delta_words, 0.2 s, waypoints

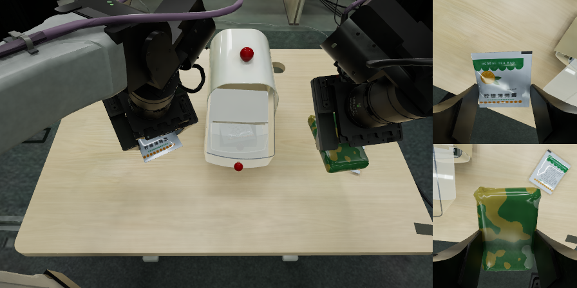R 198 384 291, -4 84 54, 99 -4 13, 58. L -98 404 313, -24 86 46, 89 0 46, 65. Camera 567, 1 81 59, 100 -1 0

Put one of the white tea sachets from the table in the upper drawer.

R right 22 up 6 away 6 tipaway 2 ccw 5 tipleft 2 close 7 L right 22 up 34 near 12 tipaway 3 cw 7 close 6
